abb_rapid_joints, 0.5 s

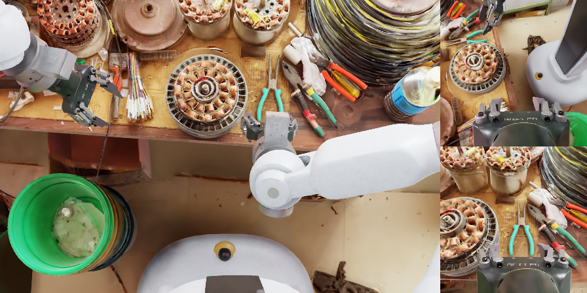R joints 10 60 -92 118 118 23 74, 418 -92 491, 59 -5 -81, -7 -100 1, 70. L joints 123 39 -55 -97 -49 -8 54, 400 215 606, -15 -44 -89, -95 32 0, 59. Camera 142 16 1583, 19 0 -98, -2 -100 0
T_ROB_R: MoveAbsJ [9.6,60.0,-92.1,118.1,118.5,23.2,74.3], vmax, fine, tool0;
T_ROB_R: g_MoveTo 70.1;
T_ROB_L: MoveAbsJ [122.8,38.9,-54.7,-96.9,-48.7,-7.6,53.5], vmax, fine, tool0;
T_ROB_L: g_MoveTo 58.6;

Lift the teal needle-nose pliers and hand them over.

T_ROB_R: MoveAbsJ [9.0,61.7,-95.9,116.8,116.5,28.2,74.3], vmax, fine, tool0;
T_ROB_R: g_MoveTo 70.8;
T_ROB_L: g_MoveTo 59.6;
